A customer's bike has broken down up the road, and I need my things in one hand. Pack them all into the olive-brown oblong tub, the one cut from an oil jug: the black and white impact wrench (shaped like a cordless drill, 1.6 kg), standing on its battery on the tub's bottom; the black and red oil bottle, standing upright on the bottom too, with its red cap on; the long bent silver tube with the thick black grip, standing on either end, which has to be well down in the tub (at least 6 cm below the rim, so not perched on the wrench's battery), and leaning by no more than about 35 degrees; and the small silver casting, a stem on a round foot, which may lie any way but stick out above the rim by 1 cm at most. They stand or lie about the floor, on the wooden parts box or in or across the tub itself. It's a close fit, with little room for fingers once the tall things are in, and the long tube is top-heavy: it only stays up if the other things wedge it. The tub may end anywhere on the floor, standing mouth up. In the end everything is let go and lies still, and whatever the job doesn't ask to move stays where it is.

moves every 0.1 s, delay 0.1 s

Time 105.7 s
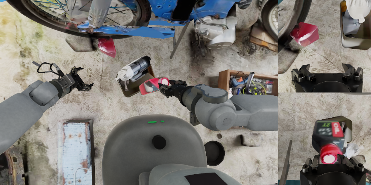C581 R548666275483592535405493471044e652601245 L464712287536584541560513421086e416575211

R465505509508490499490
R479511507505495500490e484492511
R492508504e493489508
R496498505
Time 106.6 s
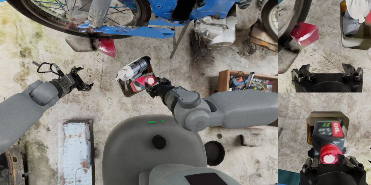C581 R536671277481590539409500458044e641600253 L464712287536584541560513421086e416575211

R496494505
R496494504
R497494504
R497494504
R497494504
R497494504
R497494504
R498495503
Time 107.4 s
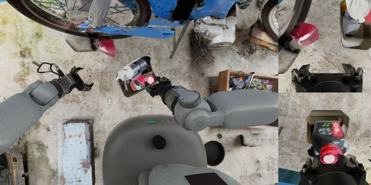C581 R536670278481590540409499458044e641599253 L464712287536584541560513421086e416575211

R498497501
hold
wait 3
R499501500498499498490
R499504500496498496490
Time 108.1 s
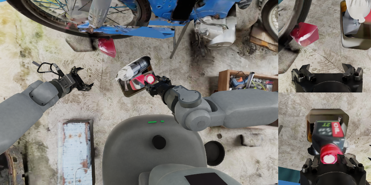C581 R535669278481590540410499457044e641599253 L464712287536584541560513421086e416575211

R500508502498499497490
R500510504e495488506
R501515500e497488505
R503517498
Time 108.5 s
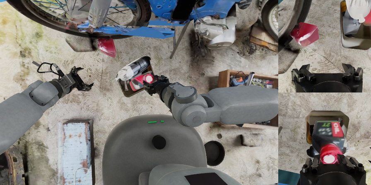C581 R534672279482591538410500456044e639597255 L464712287536584541560513421086e416575211

R505517496
R505515493
R506514492e501497501
R506512493e501495501
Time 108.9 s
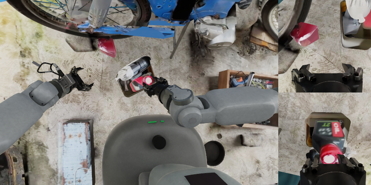C581 R535677277482591538410501456044e638597255 L464712287536584541560513421086e416575211

R505512497
R502513499
R502518499
R502521499
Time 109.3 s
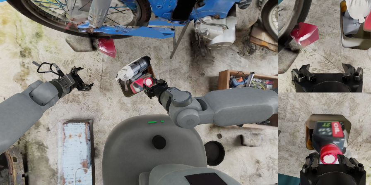C581 R535681276482591538410501456044e638597255 L464712287536584541560513421086e416575211

R501525500
R501527501e495507499
R502526500
R502523500
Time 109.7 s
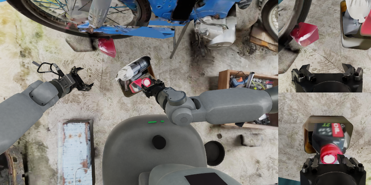C581 R535690277482591538410500456044e637600255 L464712287536584541560513421086e416575211

R502519500
R501515500
R501512500
R501510499
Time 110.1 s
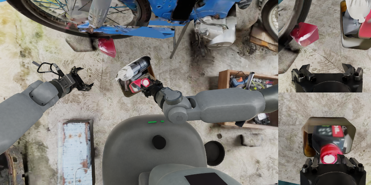C581 R535696277482591538410501456044e635602255 L464712287536584541560513421086e416575211

R502507499
R502504499
R502503499
R502503499
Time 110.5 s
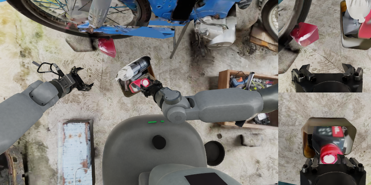C581 R535697277482591538410501456044e635603254 L464712287536584541560513421086e416575211

R502503499
R502503499
R501502499
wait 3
R502503499
R503504497499500499490
